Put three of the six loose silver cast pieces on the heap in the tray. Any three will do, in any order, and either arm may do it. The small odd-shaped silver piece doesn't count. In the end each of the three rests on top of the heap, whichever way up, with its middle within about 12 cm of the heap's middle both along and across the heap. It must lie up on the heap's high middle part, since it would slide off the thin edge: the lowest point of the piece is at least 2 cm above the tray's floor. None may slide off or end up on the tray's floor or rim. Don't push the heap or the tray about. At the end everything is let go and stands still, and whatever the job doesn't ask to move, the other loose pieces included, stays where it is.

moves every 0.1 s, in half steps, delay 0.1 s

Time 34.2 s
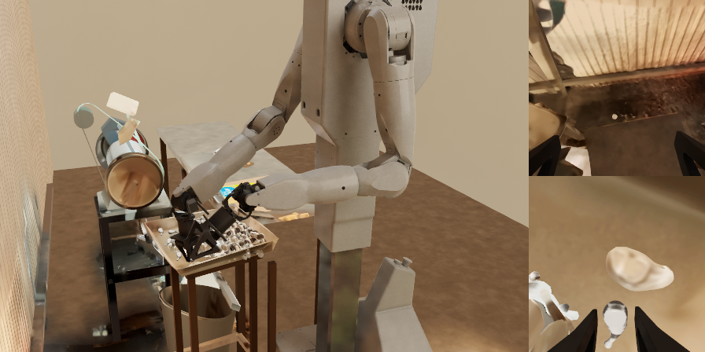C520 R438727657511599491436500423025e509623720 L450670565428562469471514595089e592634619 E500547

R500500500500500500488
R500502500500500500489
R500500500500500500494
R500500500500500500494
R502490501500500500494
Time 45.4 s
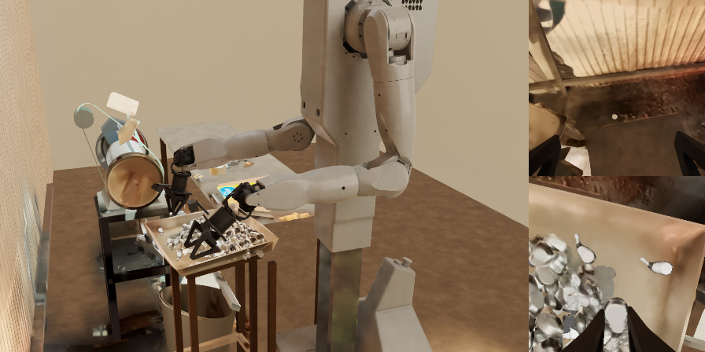C520 R415704706477595478434501575018e533631723 L450670565428562469471514595089e592634619 E500547

R572492471502442501500
R571496468499442502500
R566494471499444504500
R563494474501452503500
R562496472501458503500
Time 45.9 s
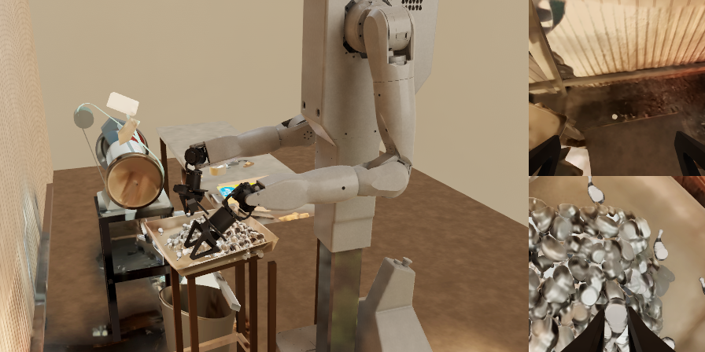C520 R433702696489594468406501534018e542633739 L450670565428562469471514595089e592634619 E500547

R556500470501468503500
R554504471500474500500
R540518479500486500500
R528528486
R513528494
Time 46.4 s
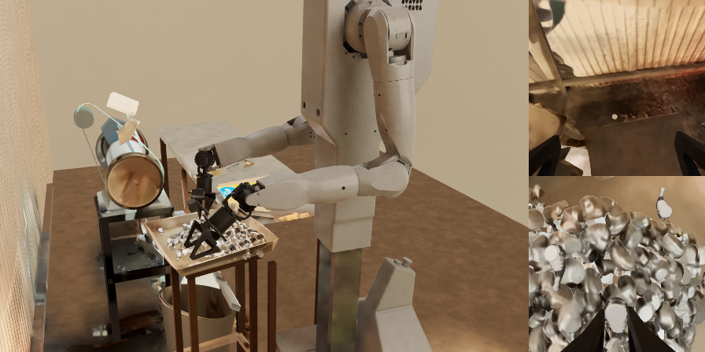C520 R446704689496594467401500513018e548633744 L450670565428562469471514595089e592634619 E500547

R510524495
R501510496500498500523
R499502497500498500523
R499500497500498500516
hold
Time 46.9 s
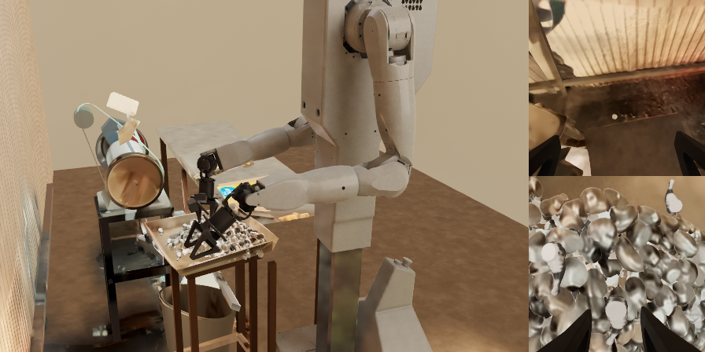C520 R447707689496594467401500513039e549633743 L450670565428562469471514595089e592634619 E500547

hold
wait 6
R497484501
R495470503
R475454513506492502500
R453448527511486504500
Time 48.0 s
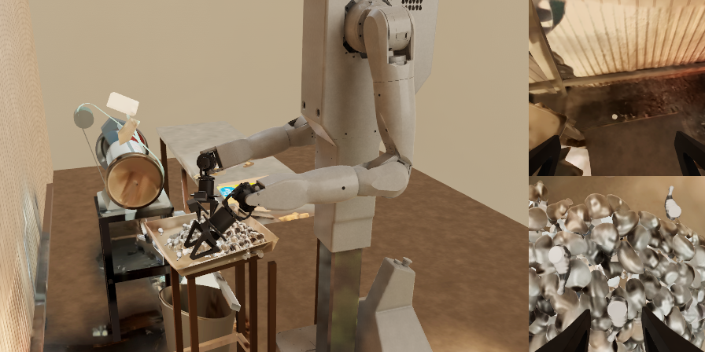C520 R447703689498595468400501509040e545632745 L450670565428562469471514595089e592634619 E500547

R418466545517476506500
R394484554520470509500
R388500560525468508500
R395502557525468506500
R399502553524466504496
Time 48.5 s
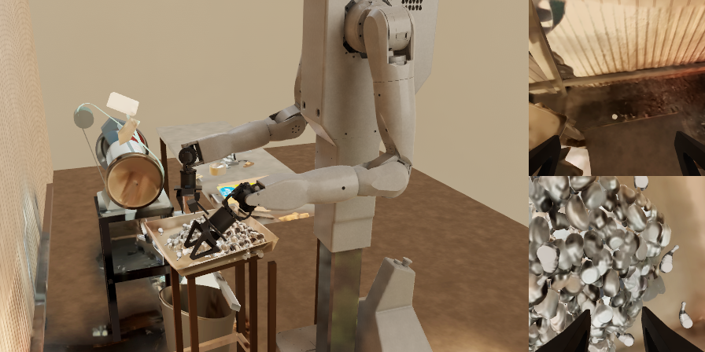C520 R429701699500599483401497485040e528628749 L450670565428562469471514595089e592634619 E500547

R397500553523466505500
R397498553522470505500
R399498553520474504500
R419516543513482504500
R440532529510488503500
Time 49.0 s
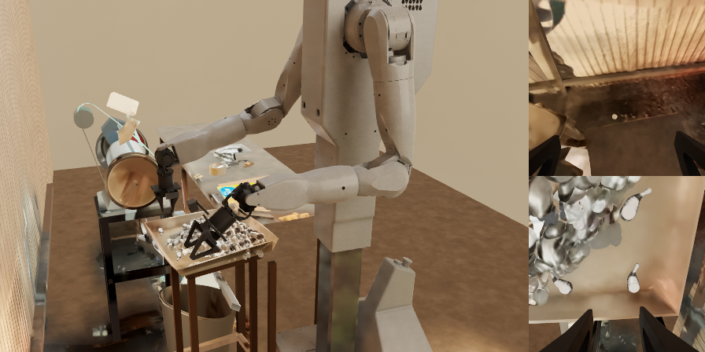C520 R406703710499600501409499458036e506620747 L450670565428562469471514595089e592634619 E500547

R470546514504496501500
R496556501
R504552493
R506544494
R499534496
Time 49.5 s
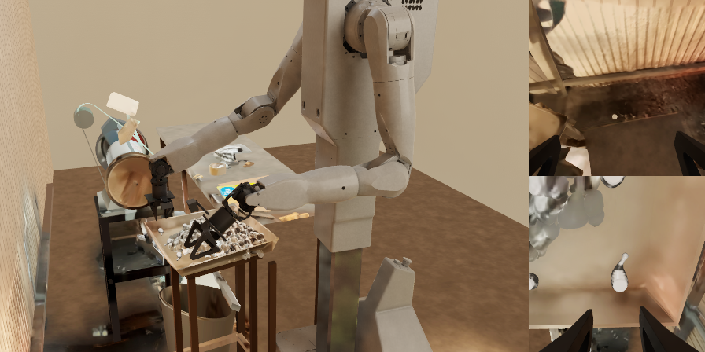C520 R401716714498600505411500455036e497616739 L450670565428562469471514595089e592634619 E500547

R496528494
R497522495
R499518496
R501512496
R499508497
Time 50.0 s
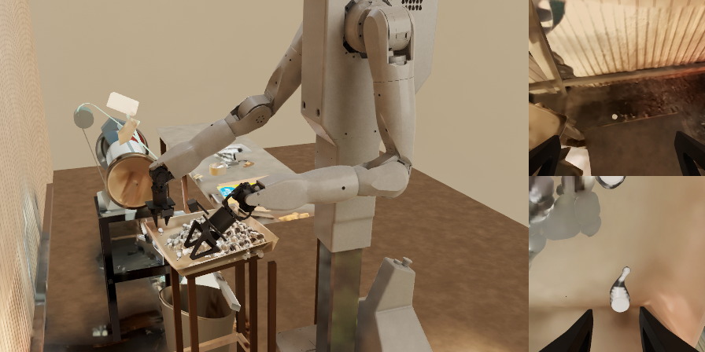C520 R401721714498600504411500455036e495615735 L450670565428562469471514595089e592634619 E500547

R499504497
hold
hold
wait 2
R499510497
R496518499500498500500
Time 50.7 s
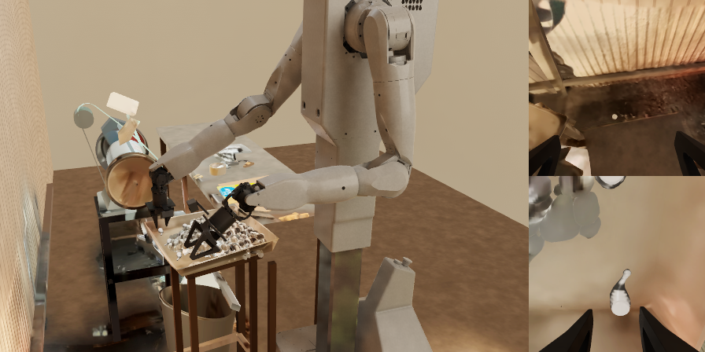C520 R401722714498600504410500455036e494614734 L450670565428562469471514595089e592634619 E500547

R498522499
R494520498
R496514499
R496508499
R496502499
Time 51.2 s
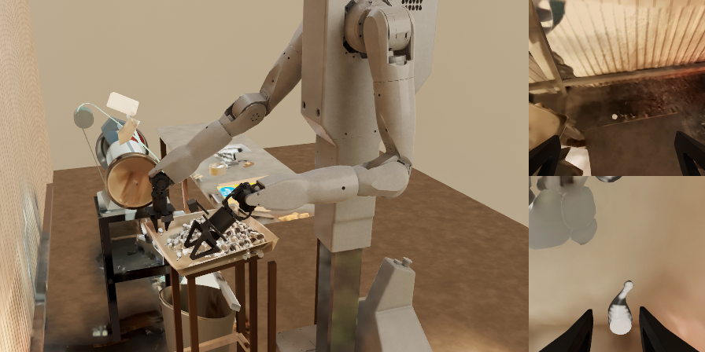C520 R400727714498600504411500455036e490612728 L450670565428562469471514595089e592634619 E500547

hold
hold
hold
R500500500500498500494
R500500500500498500494
R500500500500500500488
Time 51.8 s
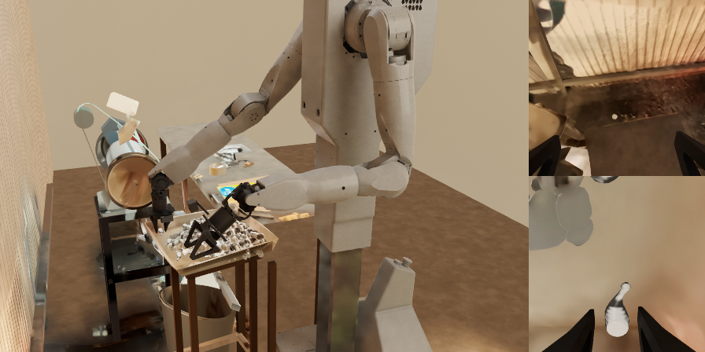C520 R400728714498600504411500454032e489611727 L450670565428562469471514595089e592634619 E500547

R500500500500500500488
R500500500500500500488
R500500500500500500489
R499500502500500500489
R500500500500500500490
